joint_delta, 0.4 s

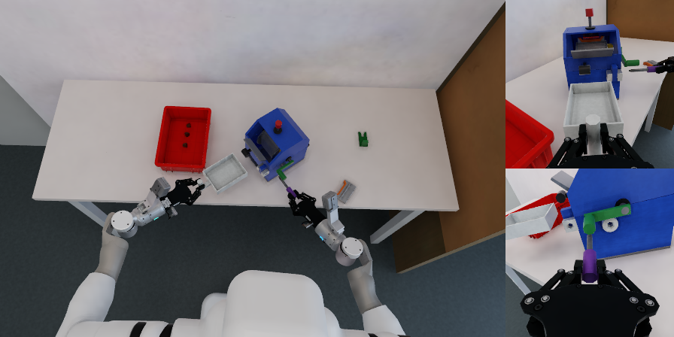R joints -7 24 -18 -100 28 9 18, 458 -82 85, 75 63 -21, 58 -78 -23, 16. L joints 0 50 16 -85 -43 -10 -44, 463 222 130, 60 -78 -18, -79 -61 -1, 16. Camera 30 42 1267, 40 1 -92, 5 -100 1

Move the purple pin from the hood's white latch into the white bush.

R509550459500304414424484 L418389573646571440483484
